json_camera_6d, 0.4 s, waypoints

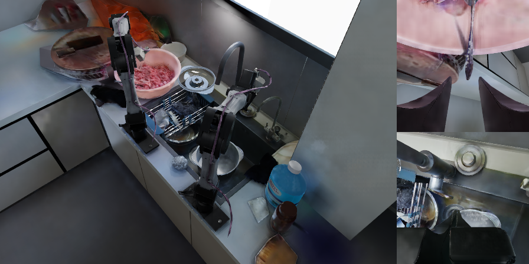R 190 -121 1335, 23 -7 97, 80 58 -15, 0. L -416 -355 1499, -23 57 79, -2 81 -59, 41. Camera 1328, 0 -62 -78
{"right": {"position": [0.190, -0.121, 1.335], "rotation": [0.551, -0.813, -0.189, 0.801, 0.579, -0.155], "gripper": 0.000}, "left": {"position": [-0.416, -0.355, 1.499], "rotation": [0.974, 0.147, 0.175, -0.017, 0.809, -0.588], "gripper": 0.041}}

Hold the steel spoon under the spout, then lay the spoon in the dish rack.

{"right": {"position": [0.200, -0.122, 1.393], "rotation": [0.552, -0.812, -0.187, 0.800, 0.580, -0.156], "gripper": 0.000}, "left": {"position": [-0.432, -0.332, 1.520], "rotation": [0.976, 0.145, 0.161, -0.012, 0.779, -0.627], "gripper": 0.040}}
